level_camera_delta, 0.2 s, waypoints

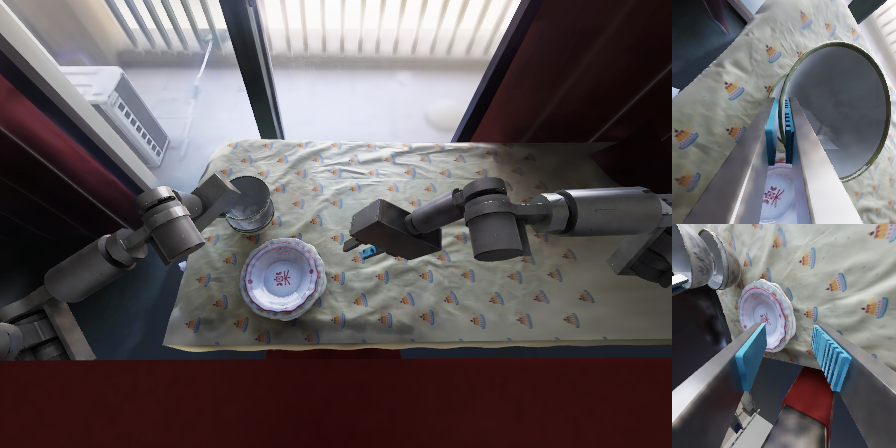R 52 580 243, -50 86 8, 85 51 -14, 40. L -274 622 360, -5 89 46, 71 -28 64, 6. Base. Head 0 62. Camera 767, 1 89 46, 100 -1 0

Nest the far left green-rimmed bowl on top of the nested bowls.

R500500500500500500501 L502520499501500500494 B500500500 E500499
